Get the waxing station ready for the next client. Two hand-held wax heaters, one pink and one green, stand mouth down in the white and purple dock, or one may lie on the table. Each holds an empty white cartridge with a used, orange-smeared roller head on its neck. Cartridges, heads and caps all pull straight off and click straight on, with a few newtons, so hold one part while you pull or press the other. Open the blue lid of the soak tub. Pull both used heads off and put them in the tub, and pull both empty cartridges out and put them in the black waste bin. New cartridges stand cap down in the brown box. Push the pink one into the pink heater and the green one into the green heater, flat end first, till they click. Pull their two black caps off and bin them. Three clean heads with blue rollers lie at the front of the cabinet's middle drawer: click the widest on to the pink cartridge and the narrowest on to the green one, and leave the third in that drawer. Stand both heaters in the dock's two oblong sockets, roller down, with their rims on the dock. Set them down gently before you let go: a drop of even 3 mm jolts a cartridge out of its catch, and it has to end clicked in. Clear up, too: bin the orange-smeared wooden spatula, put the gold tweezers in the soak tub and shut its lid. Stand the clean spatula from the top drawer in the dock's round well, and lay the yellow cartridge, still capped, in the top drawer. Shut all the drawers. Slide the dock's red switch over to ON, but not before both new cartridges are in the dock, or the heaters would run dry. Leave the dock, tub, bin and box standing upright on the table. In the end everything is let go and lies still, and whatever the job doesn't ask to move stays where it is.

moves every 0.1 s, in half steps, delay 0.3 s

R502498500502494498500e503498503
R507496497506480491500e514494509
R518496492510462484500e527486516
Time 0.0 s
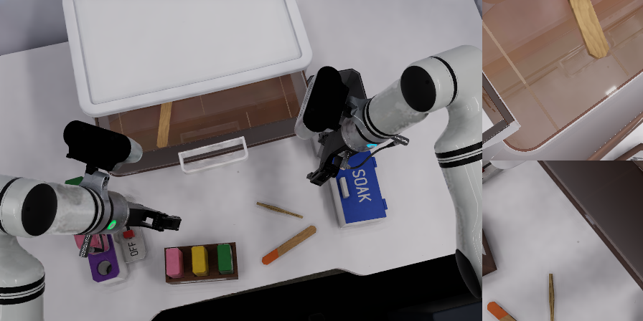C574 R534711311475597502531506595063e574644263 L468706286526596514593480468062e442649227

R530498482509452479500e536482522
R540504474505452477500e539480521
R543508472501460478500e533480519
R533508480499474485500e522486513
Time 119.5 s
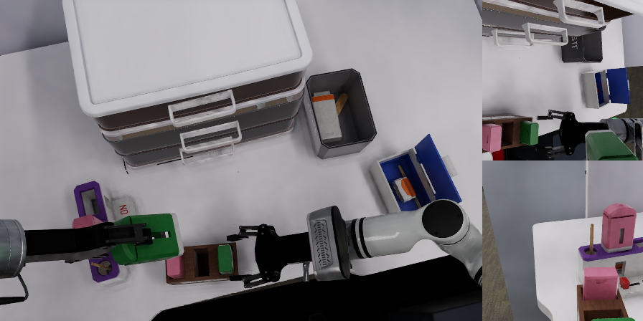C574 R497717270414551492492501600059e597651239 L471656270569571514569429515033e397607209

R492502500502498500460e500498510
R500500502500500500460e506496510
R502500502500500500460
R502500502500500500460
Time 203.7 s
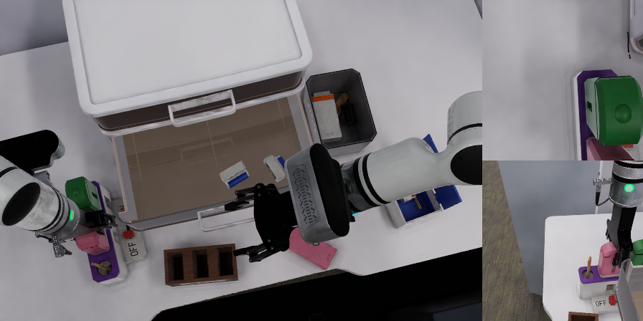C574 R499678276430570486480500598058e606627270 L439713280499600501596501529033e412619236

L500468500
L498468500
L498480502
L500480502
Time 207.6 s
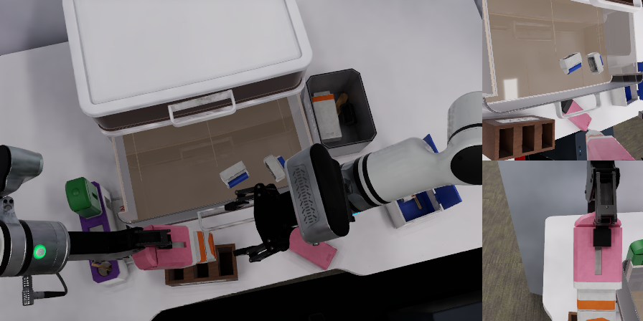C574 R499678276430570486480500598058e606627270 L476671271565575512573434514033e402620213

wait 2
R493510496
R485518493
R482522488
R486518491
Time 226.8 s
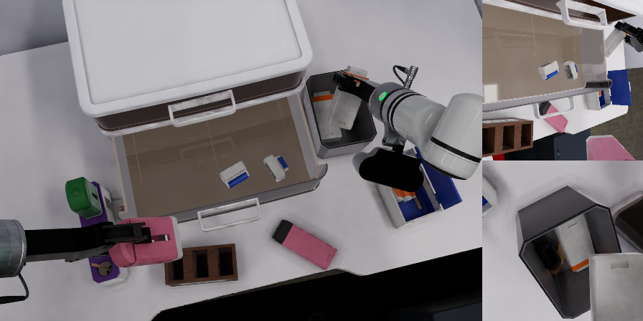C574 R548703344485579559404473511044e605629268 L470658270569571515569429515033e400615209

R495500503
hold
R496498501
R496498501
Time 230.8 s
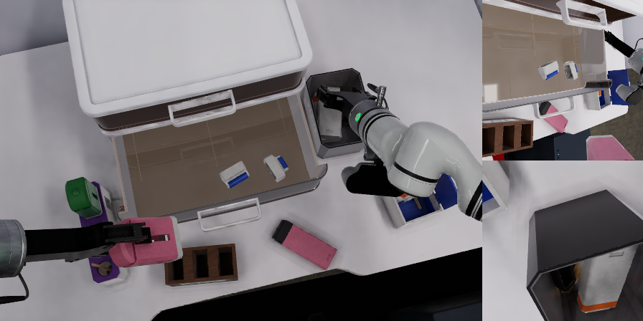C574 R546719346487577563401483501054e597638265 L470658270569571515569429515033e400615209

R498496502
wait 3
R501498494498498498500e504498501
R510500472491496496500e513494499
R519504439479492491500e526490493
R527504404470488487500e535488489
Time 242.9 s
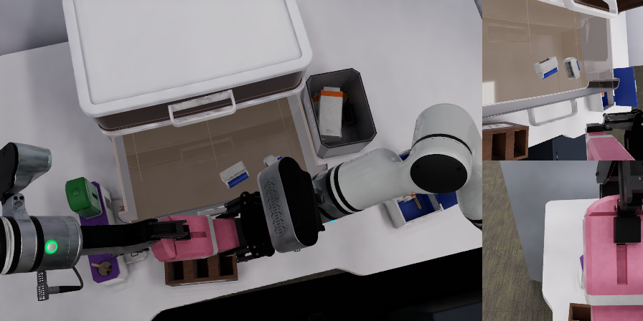C574 R496686275435575486479500598044e590644260 L481669273570570514569429515033e404623214

L512516503501500496490
L512516503499500494490
R495496497 L512516503499500494490
R493492494 L512518503
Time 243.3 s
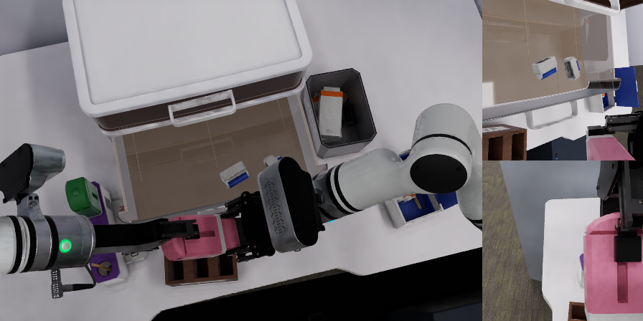C574 R496686275435575486479499598044e590644260 L484671273570570514568428514033e405624214

R489488494 L514518503501500496490
R485486493501498506490 L514520503501500494490
R481482492500498508490 L514520501499498494490
R478478489498498510490 L514520501
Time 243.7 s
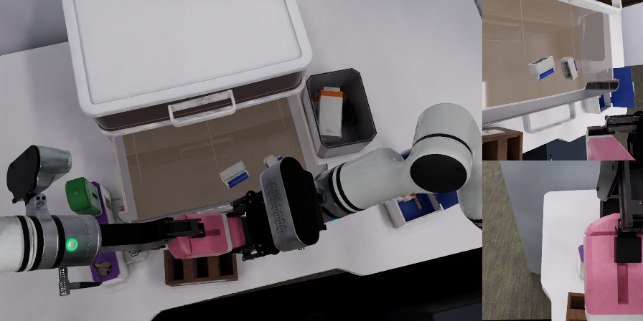C574 R498689276438577487479500598044e590644260 L486674274573567514566426513033e407628214

R474476488497498512490 L514522501499500496490
R475478491500498510490 L512520503501500494490
R473474490500498510490 L514522501
R470470487499498512490 L500500500500500500490
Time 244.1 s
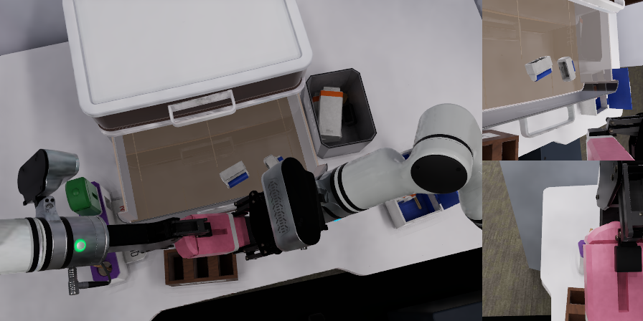C574 R500690277439578487480500598044e590644260 L488677275575564515563423513033e409630213

R470472485497498512490 L500500500500500500490
R470472489497498512490 L496496501
R476478489498498510490
R476478489498498510490
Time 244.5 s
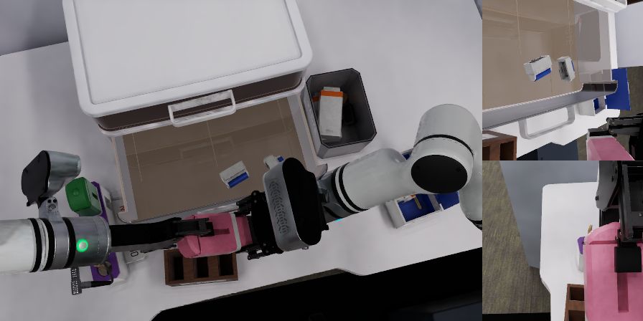C574 R500690277439578488480499598044e590645259 L488677275576563515562423513033e409631213

R476478489498498510490
R476478489498498510490 L498496498499500504490
R478478489498498510490 L493490494497500505490
R479480491500498508490 L491488496498500508490
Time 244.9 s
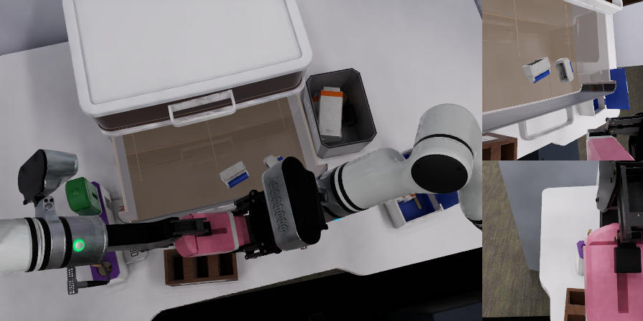C574 R499689277438578488480499598044e590645259 L487677275576563515562423512033e409631213

R483484492501498506490 L491488494498500508490
R487488495 L493490496
R493494496 L495492497499500504490
R497496497 L495492497
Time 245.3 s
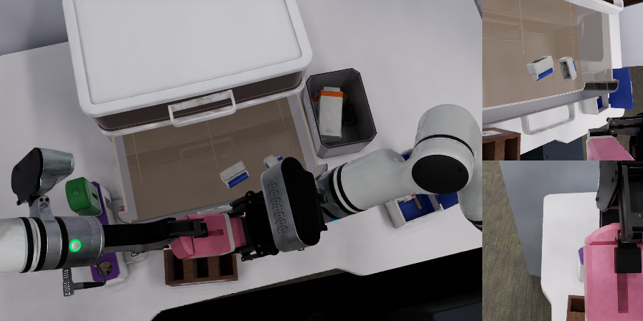C574 R497688276436576487479499598044e590645259 L486675274573566514565425514033e407628213

L494492499499500504490
L496492499
R502504500 L496494499
R504506501 L496494499
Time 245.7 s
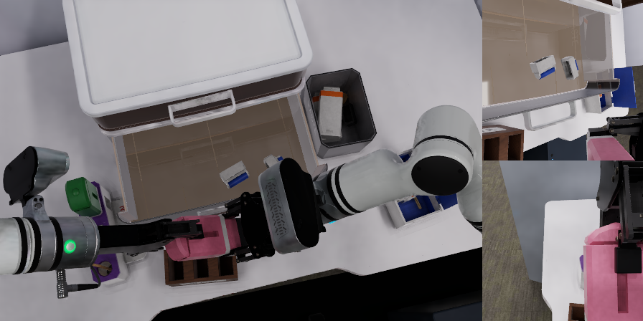C574 R496686275435574487479499598044e590645259 L485673274572568514567427515033e406626214

R505506503 L496494501502500502490
R507506504 L496494501
R507508504 L496494501
R507508504 L498494502
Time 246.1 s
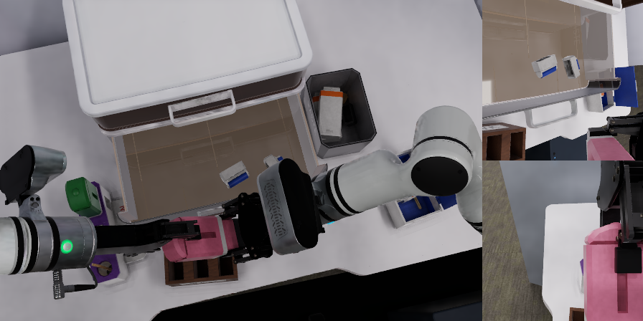C574 R495685275434574486479499598044e589645259 L484672273571569513568428515033e405625214

R507508504 L498496502
R507508504
R507508504
R507508504
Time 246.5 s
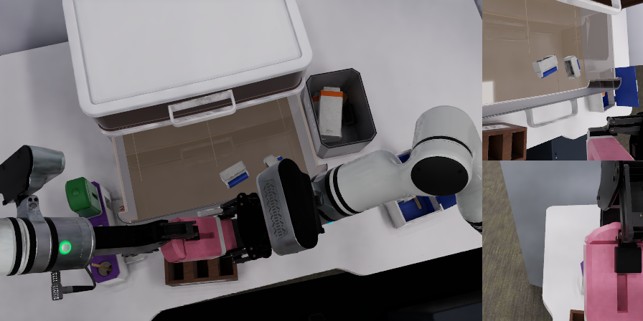C574 R494685275433573486478499598044e589645259 L483671273570570514568428515033e405624214

R507508504
R508508502
R508508502
R510508502
R510508502
R509508504
R510510502
R510510502
R510510502499500496514
R510510502499500496511
R508508502501500496509
R492494498 L503502497
R494494499 L502502498
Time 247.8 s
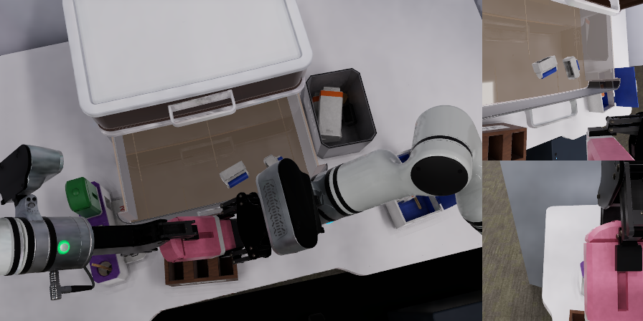C574 R495686275435574486478499598048e589645259 L483671273570570514568428515033e405624214

R496496499
hold
R504506501497502505500
R512514501496502509500
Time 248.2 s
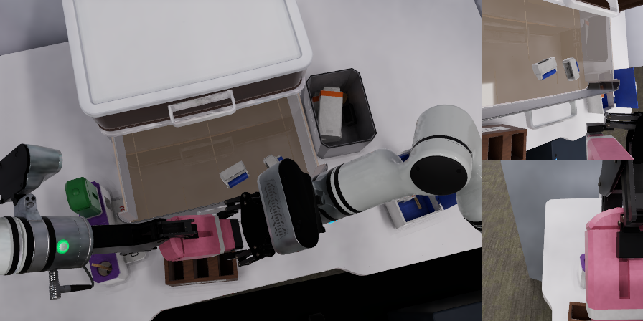C574 R496686275435575486478499598054e590645259 L483670273570570514568428514033e405624214

R512514501497504505460
R506506501498502502460
R502500500500500500460
R502500500500500500460
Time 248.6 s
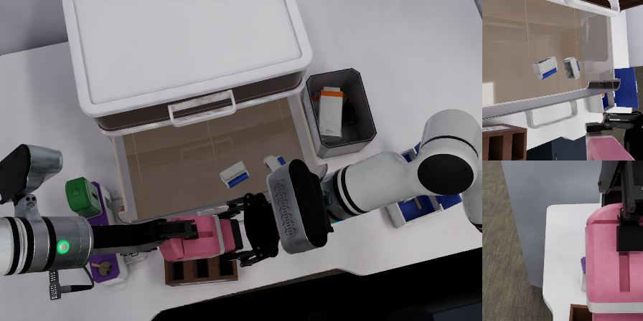C574 R497688275432572486479499598049e591646257 L483671273570570514568428515033e405624214

R502500500500500500460
R502502500 L492492498
R502504500 L484486497
R504504501 L480482496
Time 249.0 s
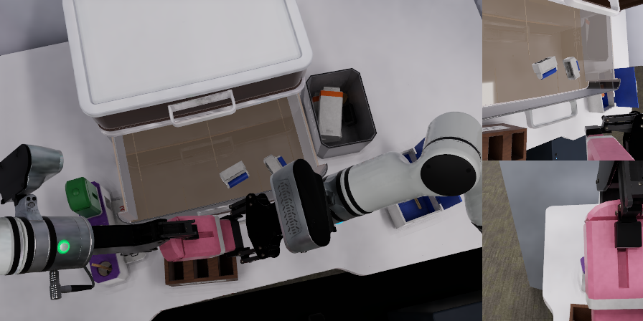C574 R497688275432572486479500598044e592646256 L483671273570570514568428515033e405624214

R504504501 L482484496
L482488496
R502502500 L484488497
L486490497
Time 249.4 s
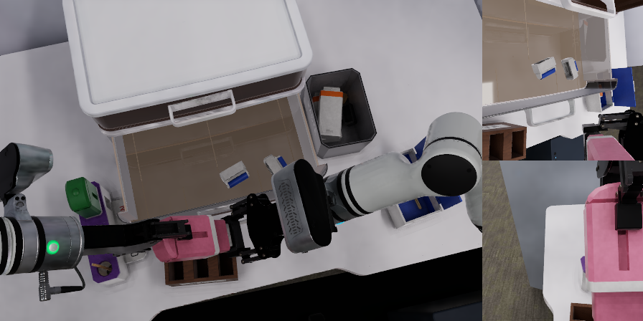C574 R498688275432572486479500598044e592646256 L481668273570570514568428514033e404623213

R502502502 L486490497
R506490501 L484484497
R510480502 L482478496
R512474503e515486514 L482476496
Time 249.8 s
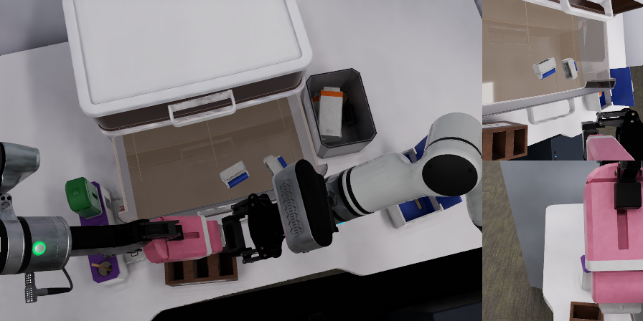C574 R498689275432572486479500598044e593646256 L479666272570570514568428514033e403621212

R512474503e515484516 L482476496
R508484502 L488486497
R504494501 L494494499
L497498497
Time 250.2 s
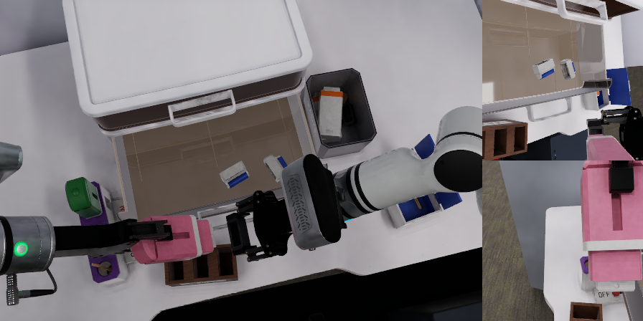C574 R500685275432571486480500598044e594645257 L476661272570570514568428514033e401618212

hold
hold
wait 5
R529514564506516493490e513490505
R608538701522552476490e542470515
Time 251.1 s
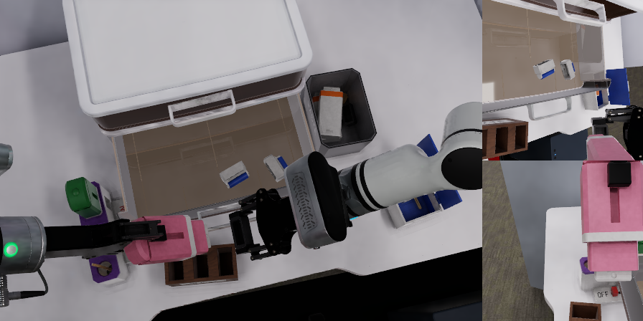C574 R501683276432572486479500598044e596643258 L475660271570570514568428515033e401617211

R693538799536578465490e561452521
R637516689525548477490e541468511
R594500606515528487490e525478505
R546500551508514493490e514490503
R527502526505506497490
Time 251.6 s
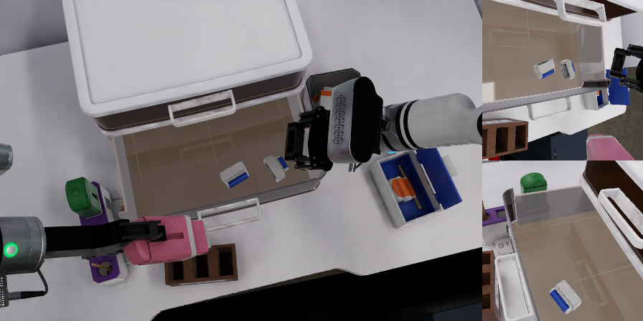C574 R524688315444581520513485598044e602638261 L475660271570570514568428515033e401617211

R502504498
R502504500
R502502500
hold
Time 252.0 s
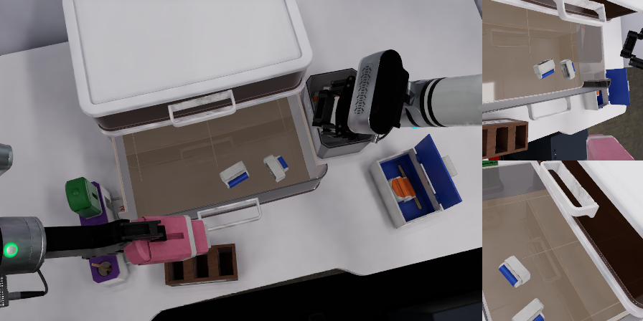C574 R532688324450582529520479596043e605636261 L475660271570570514568428515033e401617211

R508520512501504494490e496502501
R522564542509508486490e487506501
R535608565518508473490e477514501
R547624567522502466490e471516502
R542606554524494466490e473514502
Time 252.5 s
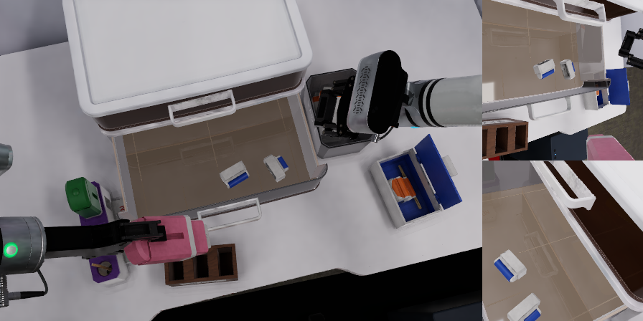C574 R534692327453583531522477595043e605636261 L475660271570570514568428515033e401617211

R526566532517492477490e482510500
R506524511508496491490e492504500
R497504505
R496500501
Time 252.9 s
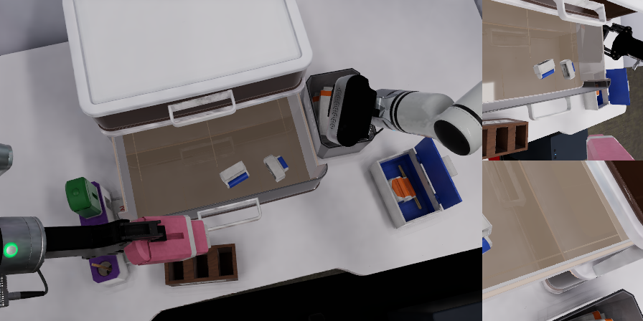C574 R544715339472585544514459590043e600639262 L475660271570570514568428515033e401617211

hold
hold
hold
R498510500 L488502499
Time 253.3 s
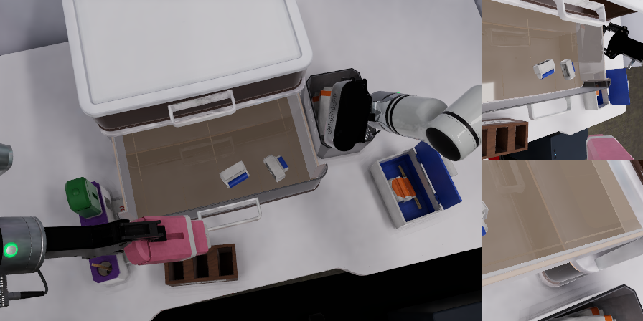C574 R544716340474585546513456589043e599639262 L475660271570570514568428515033e401617211

R498520500 L476504499
R500524498 L469504500
R500524500 L472504498
R500526500 L472504498
R500526498 L470504498
R498524500 L470504498
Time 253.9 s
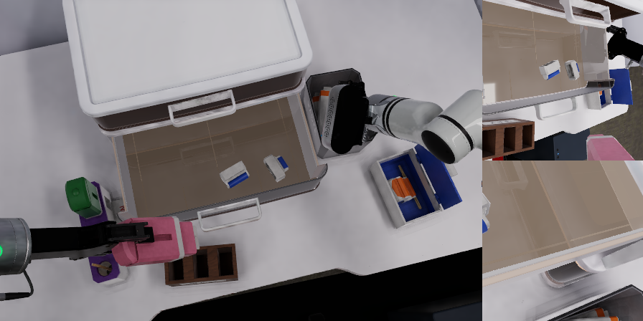C574 R544720340473585546513456589043e598640261 L470661271570570514568428514033e400617210

R498524500 L472504498500498502490
R498516500 L482502500
R498506500500500500514 L492500500
R500500500500500500512
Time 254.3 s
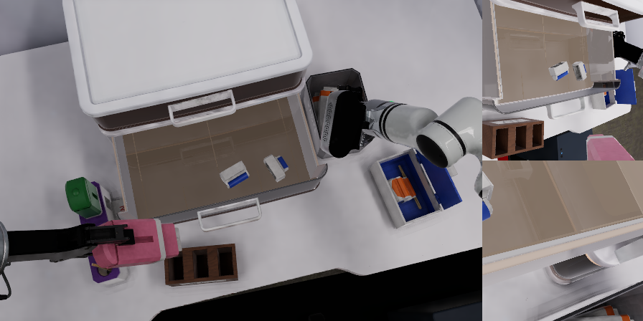C574 R544725340474585546513456589043e597641261 L464661270570570514569429514033e400616208

R500500500500498500510
hold
hold
hold
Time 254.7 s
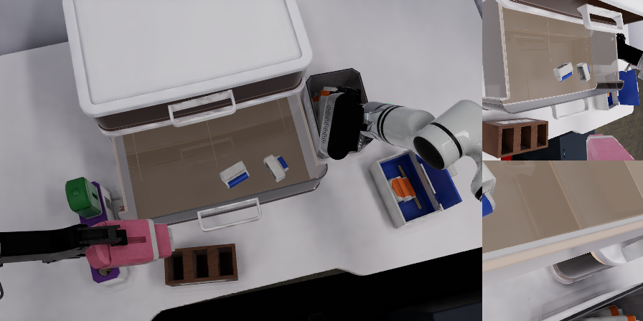C574 R544727340473585546512456589053e596642261 L463661270570570514569429514033e400615207

hold
R500494500 L488502499
R500488500 L478504499
R500486500 L474504498
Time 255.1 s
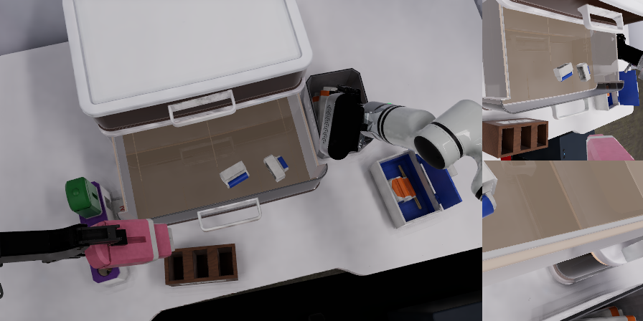C574 R544727340473585546512456589054e596642261 L462661270570570514569429515033e399615207

R500488500 L478502497
R500488498 L480502498
R502490498 L482502498
R504492501 L484502499
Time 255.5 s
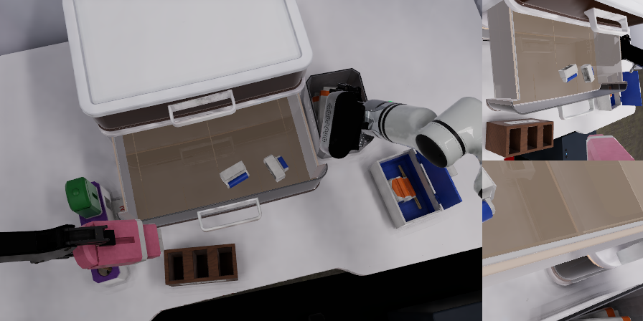C574 R543724340473585546512456589054e597641261 L458662270570570514569429514033e399615207

R504494499 L486502497
R500492498 L486502497
R500496498 L492502498
R502496498 L492502500
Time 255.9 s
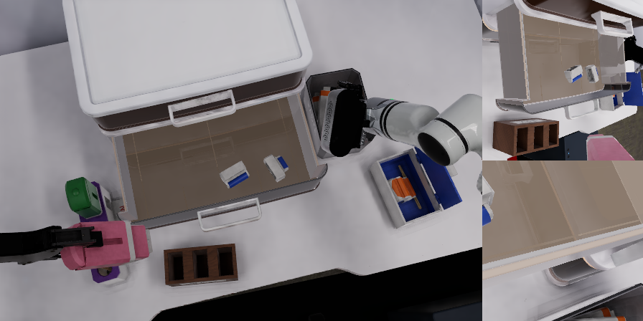C574 R543723340473585546512456589054e597641261 L455662270570570514569429514033e399615206

R502494498 L490502500
R502492500 L490500500
R504494501 L492500498
R502494500 L494500499
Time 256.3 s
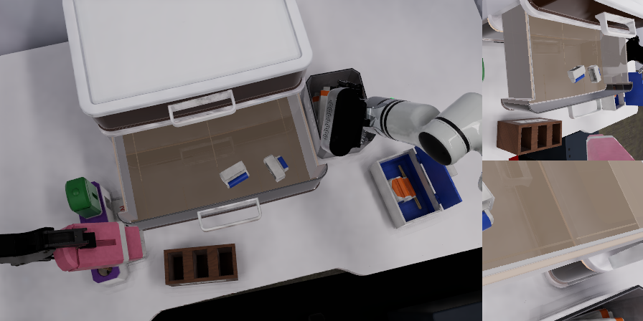C574 R543721340473585546512456589054e598640261 L452663269570570514569429515033e399614206

R500494498 L494500499
R500496498 L494500501
R502496500 L494500501
R502496498 L496500499
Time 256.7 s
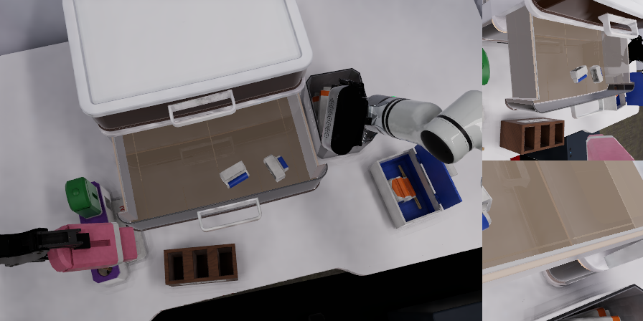C574 R543720340473585546512456589054e598640261 L451663269570570514569429515033e399614206

R500496498 L496500499
R500496498 L496500499
R502498498 L496500501
R502498500 L496500501
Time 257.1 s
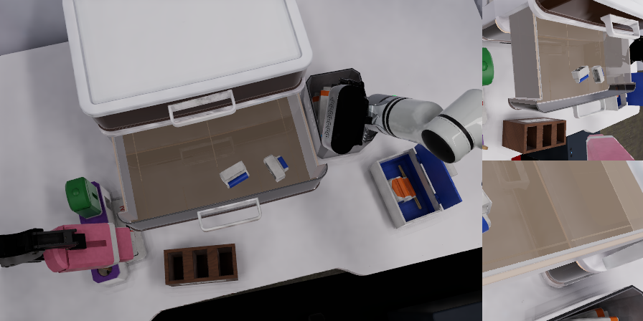C574 R543719340473585546512456589054e599640262 L450663269570570514569429515033e399614206

R504496501 L496500499
R502496498 L496500499
R500496500 L496500501
R500496498 L496500501
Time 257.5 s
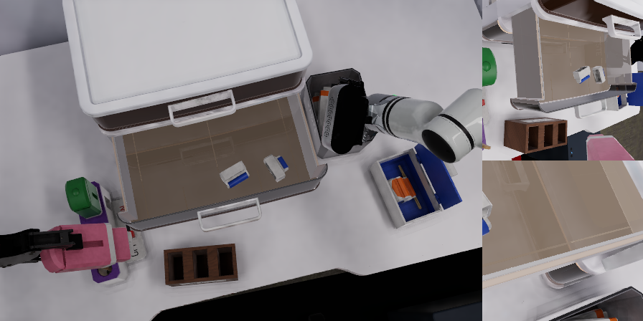C574 R543719340473585546512456589054e599640262 L449663269570570514569429515033e399614206

R502496498 L496500499
hold
hold
hold
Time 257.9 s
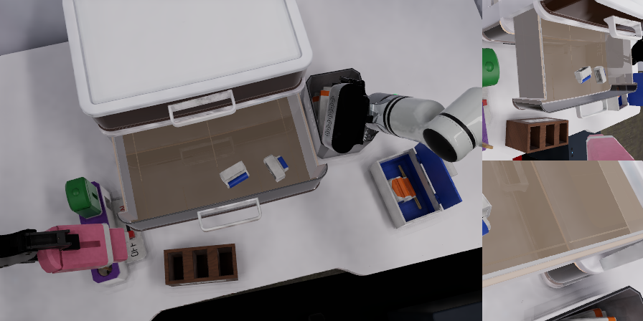C574 R543718340473585546512456589054e599640262 L448664269570570515569429515033e399614206

hold
R500498500498504500500e497498503
R498492500491510502500e493494513
R494480501485518503500e486486528
R492470498479528504500e479478539
R487458493477532503500e474470546
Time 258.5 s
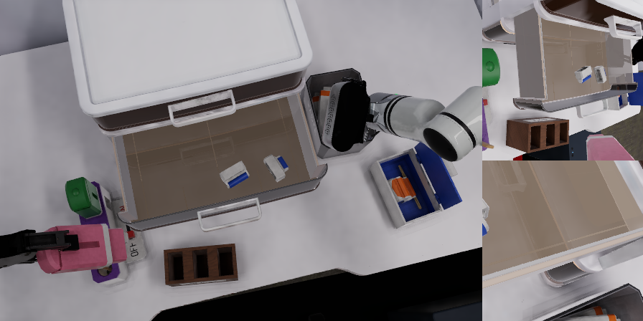C574 R544717340474586545514458590054e599639263 L447664269570570514569429515033e399613206

R486448487475536503500e469464549
R486438481473536500500e465460550
R485432476474536498500e461456549
R486430472476536497500e460454545
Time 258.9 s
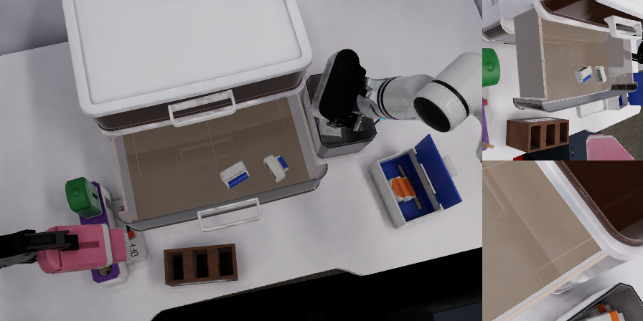C574 R542711338480591535535473590054e594634270 L447664269570570514569429515033e399613206

R488432469480532496500e463456537
R490440471483526494500e467462530
R492452478489520496500e473470523
R495468487495512497500e485482513
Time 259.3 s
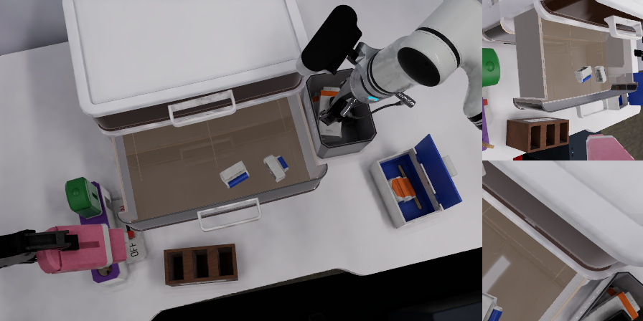C574 R540698332489597522559489580054e587626279 L447663269570570514569429515033e399613206

R499486494e493492505
R500496500
hold
hold
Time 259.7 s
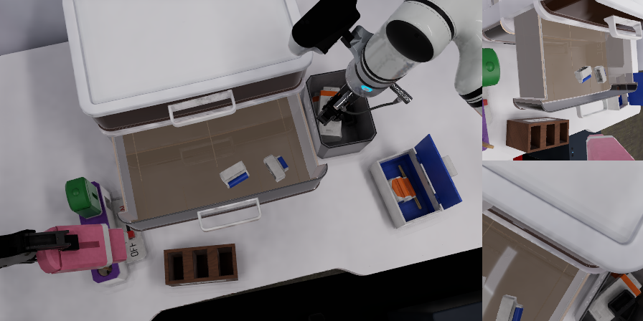C574 R539690328493599516568493573054e583621282 L447663269570570514569429515033e399613206

hold
R491500496e491498502
R468502487498506502500e476494505
R436504474494508501500e457490509
R410504464494508501500e436484511
R393504454496510501500e427482509
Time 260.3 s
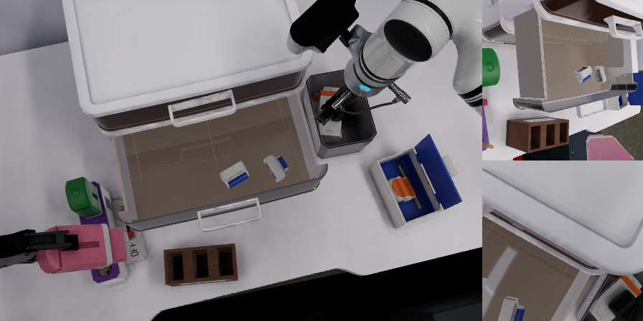C574 R537690327494599515570493571054e581620283 L447663269570570514569429515033e399613206

R391506446496512499500e420478503
R396506443498514498500e415476498
R408504443501514496500e418476493
R423504449503514495500e423476487
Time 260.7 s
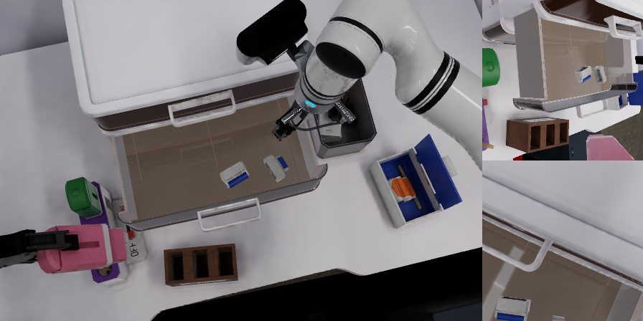C574 R520691319495599512576496564054e570617284 L447663269570570514569429515033e399613206

R437502458503512495500e434478486
R454502468505508495500e450484487
R474502480505506497500e471490492
R490500492e489496496
